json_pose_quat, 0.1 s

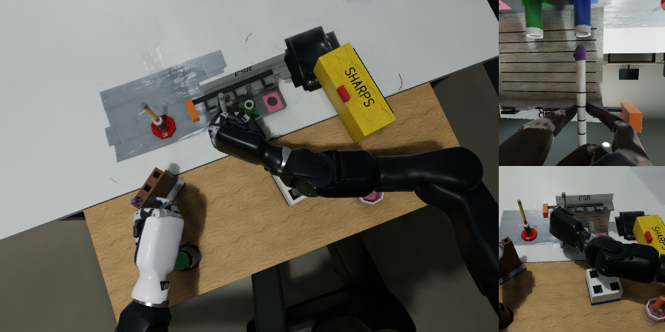R 566 101 154, 97 -2 -25, 2 100 0, 9, tips 5 103 174, 7 133 189, -8 97 125, -27 96 127, -46 99 126. L 419 292 202, 69 30 -66, 50 -86 13, 25, tips 37 98 157, 39 148 166, 38 104 105, 57 107 99, 74 111 95. Camera 339 122 841, 15 -5 -99, -30 -95 0
{"right": {"position": [0.566, 0.101, 0.154], "rotation": [0.614, 0.009, 0.789, -0.004], "gripper": 0.009, "thumb": [0.005, 0.103, 0.174], "index": [0.007, 0.133, 0.189], "middle": [-0.008, 0.097, 0.125], "ring": [-0.027, 0.096, 0.127], "little": [-0.046, 0.099, 0.126]}, "left": {"position": [0.419, 0.292, 0.202], "rotation": [0.049, -0.871, -0.263, -0.412], "gripper": 0.025, "thumb": [0.037, 0.098, 0.157], "index": [0.039, 0.148, 0.166], "middle": [0.038, 0.104, 0.105], "ring": [0.057, 0.107, 0.099], "little": [0.074, 0.111, 0.095]}}

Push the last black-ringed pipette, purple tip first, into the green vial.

{"right": {"position": [0.565, 0.102, 0.153], "rotation": [0.613, 0.006, 0.790, -0.005], "gripper": 0.000, "index": [0.007, 0.134, 0.189]}, "left": {"position": [0.421, 0.304, 0.179], "rotation": [0.115, -0.854, -0.225, -0.456], "gripper": 0.033, "thumb": [0.037, 0.099, 0.157], "index": [0.039, 0.147, 0.166]}}
